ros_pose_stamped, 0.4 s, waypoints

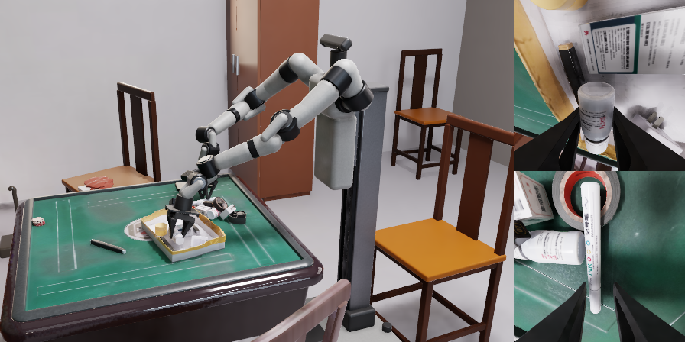R 447 -174 31, 8 19 -98, 48 -87 -12, 31. L 623 150 43, 28 15 -95, -96 0 -29, 34. Camera 890 1712 840, -31 -89 -34, -94 33 0
right_pose: {position: {x: 0.4474, y: -0.1745, z: 0.0306}, orientation: {x: -0.965, y: -0.241, z: -0.063, w: 0.080}}
right_gripper: {position: 0.0306}
left_pose: {position: {x: 0.6234, y: 0.1499, z: 0.0433}, orientation: {x: -0.705, y: 0.690, z: -0.049, w: 0.155}}
left_gripper: {position: 0.0343}

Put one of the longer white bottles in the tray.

right_pose: {position: {x: 0.4484, y: -0.1668, z: 0.0215}, orientation: {x: -0.964, y: -0.242, z: -0.065, w: 0.087}}
right_gripper: {position: 0.0096}
left_pose: {position: {x: 0.6217, y: 0.1452, z: 0.0332}, orientation: {x: -0.708, y: 0.689, z: -0.050, w: 0.148}}
left_gripper: {position: 0.0465}
